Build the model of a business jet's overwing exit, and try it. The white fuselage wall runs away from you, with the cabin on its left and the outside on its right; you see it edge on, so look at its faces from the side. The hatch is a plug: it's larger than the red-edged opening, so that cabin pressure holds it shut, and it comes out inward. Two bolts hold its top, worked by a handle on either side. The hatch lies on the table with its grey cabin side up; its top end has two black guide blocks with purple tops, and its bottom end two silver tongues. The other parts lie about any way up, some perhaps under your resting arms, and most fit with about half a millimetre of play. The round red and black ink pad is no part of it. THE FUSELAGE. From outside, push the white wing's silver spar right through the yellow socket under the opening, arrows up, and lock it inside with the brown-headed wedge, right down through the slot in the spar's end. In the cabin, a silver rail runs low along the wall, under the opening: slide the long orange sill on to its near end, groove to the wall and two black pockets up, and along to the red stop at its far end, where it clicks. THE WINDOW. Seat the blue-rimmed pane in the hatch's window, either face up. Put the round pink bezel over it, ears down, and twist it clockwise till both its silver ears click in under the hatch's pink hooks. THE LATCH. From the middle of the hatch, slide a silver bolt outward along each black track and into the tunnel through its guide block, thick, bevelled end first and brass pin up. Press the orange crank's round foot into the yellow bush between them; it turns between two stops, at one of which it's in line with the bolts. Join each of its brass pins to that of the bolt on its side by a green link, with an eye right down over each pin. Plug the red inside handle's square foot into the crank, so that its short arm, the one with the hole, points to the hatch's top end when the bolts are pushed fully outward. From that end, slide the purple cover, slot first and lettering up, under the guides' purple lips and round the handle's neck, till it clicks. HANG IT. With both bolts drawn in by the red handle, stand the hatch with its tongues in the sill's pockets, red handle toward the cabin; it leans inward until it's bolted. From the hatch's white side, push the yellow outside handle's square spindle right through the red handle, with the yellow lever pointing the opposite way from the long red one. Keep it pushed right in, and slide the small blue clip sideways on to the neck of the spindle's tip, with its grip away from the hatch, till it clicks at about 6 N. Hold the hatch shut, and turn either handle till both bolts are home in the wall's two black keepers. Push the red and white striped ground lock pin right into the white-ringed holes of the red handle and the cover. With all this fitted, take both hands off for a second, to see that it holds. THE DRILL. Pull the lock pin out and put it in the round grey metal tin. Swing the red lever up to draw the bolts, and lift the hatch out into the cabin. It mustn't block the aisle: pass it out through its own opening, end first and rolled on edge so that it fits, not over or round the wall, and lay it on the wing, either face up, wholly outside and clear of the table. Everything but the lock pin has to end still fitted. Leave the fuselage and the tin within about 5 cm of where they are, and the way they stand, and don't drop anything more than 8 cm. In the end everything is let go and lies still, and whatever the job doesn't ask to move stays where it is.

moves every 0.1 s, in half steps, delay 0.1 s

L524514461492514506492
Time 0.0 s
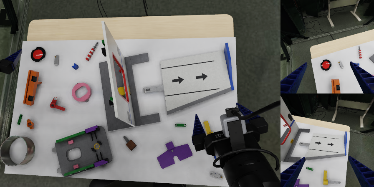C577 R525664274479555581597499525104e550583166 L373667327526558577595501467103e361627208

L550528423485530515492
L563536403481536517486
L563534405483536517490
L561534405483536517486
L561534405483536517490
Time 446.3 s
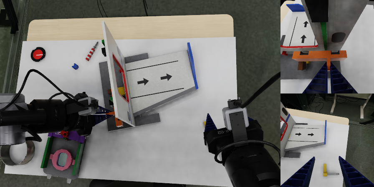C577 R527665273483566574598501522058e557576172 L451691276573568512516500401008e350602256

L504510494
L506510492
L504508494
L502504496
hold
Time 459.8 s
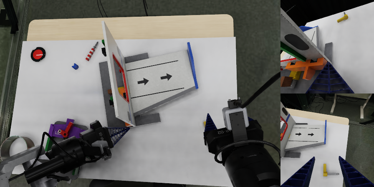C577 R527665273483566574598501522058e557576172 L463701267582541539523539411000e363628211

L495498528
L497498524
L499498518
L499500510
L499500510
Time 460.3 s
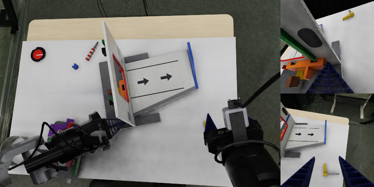C577 R527665273483566574598501522058e557576172 L462701273582541539523539411000e362628216

L499500512
L499498514
L499498512
L499498510
L500500506
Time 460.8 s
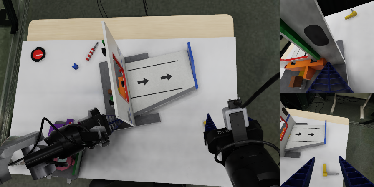C577 R527665273483566574598501522058e557576172 L461701276582541539523539411000e362627219

hold
hold
L502498498
L502498498
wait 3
L502498504
L501498510
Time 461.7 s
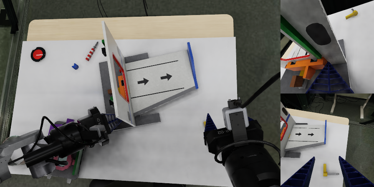C577 R527665273483566574598501522058e557576172 L461701277582541539523539411000e362627220

L499500514
L495502516
L495502512
L497500510
L496500508
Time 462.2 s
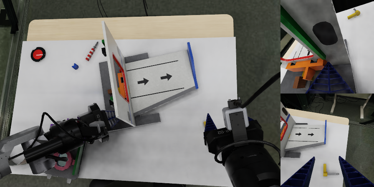C577 R527665273483566574598501522058e557576172 L461701279583541539523539411000e362627222

L497500510
L497502510
L497502510
L496502508
L498500508
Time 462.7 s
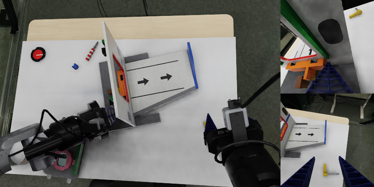C577 R527665273483566574598501522058e557576172 L461701281583541539523539411000e362627223

L498500506
L496500506
L496500506
L496500506
L496500506
L496500506
L498500506
L498500506
L490496495500500500514
L483494483500500500508
L485496485500500502506
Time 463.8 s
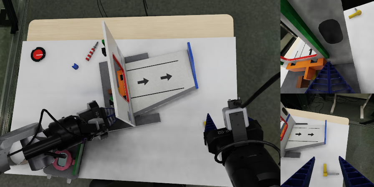C577 R527665273483566574598501522058e557576172 L460701281583541538522539411006e361626224

L488494493500500500521
L486490495500500500523
L484492495500500500514
L488492497
L488494497
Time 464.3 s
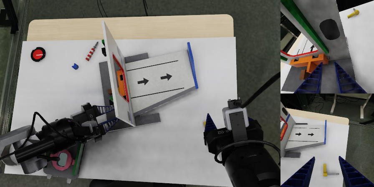C577 R527665273483566574598501522058e557576172 L456699279583541538522539411030e357625222

L488494497
L488492497
L492494498
L496498498
hold
